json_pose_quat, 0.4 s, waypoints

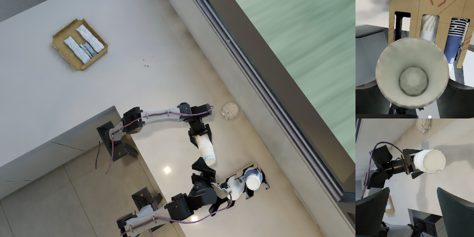R 337 -164 355, 76 38 -53, -20 -65 -74, 86. L 419 -83 202, 0 -84 -55, 96 -15 23, 64. Camera 220 -142 1438, 12 20 -97, 86 -50 0
{"right": {"position": [0.337, -0.164, 0.355], "rotation": [0.332, -0.837, 0.258, -0.349], "gripper": 0.086}, "left": {"position": [0.419, -0.083, 0.202], "rotation": [0.379, 0.703, 0.530, -0.286], "gripper": 0.064}}

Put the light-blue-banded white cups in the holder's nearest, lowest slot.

{"right": {"position": [0.334, -0.157, 0.355], "rotation": [0.339, -0.840, 0.251, -0.342], "gripper": 0.087}, "left": {"position": [0.412, -0.078, 0.252], "rotation": [0.421, 0.698, 0.503, -0.286], "gripper": 0.023}}
